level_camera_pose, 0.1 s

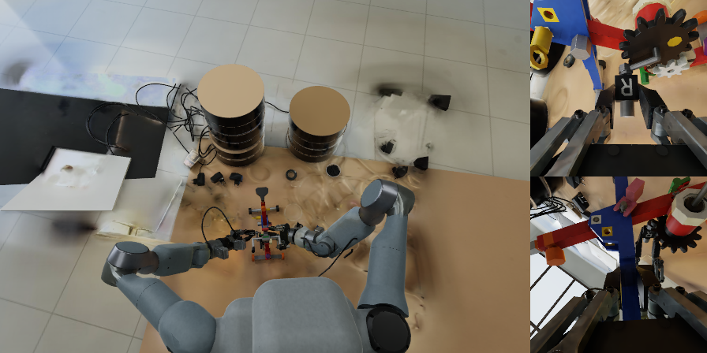R -2 1295 308, -82 50 30, 7 60 -80, 18. L -70 1400 318, 69 58 43, 7 54 -84, 26. Camera 1517, 0 92 40, 100 0 0
R500824327418550530507560420018 L483850329569558543507554416026

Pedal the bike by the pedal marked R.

R501826326419552529509559419000 L483845328569558543507554416000
